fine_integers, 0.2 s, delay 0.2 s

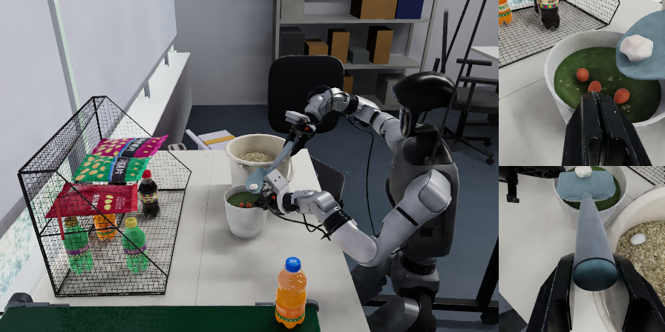R 325 -155 209, 49 56 -67, 79 -62 5, 24. L 402 7 126, 81 -45 -37, -48 -88 1, 0. Camera 307 948 746, 11 -88 -47, -99 -12 0
32459,-15525,20940,-23395,-11726,-10762,2371,40173,657,12618,23203,-5778,15593,0

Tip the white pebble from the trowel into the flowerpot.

33345,-15282,21069,-24772,-12417,-8928,0,39753,917,11090,23657,-5936,15132,0
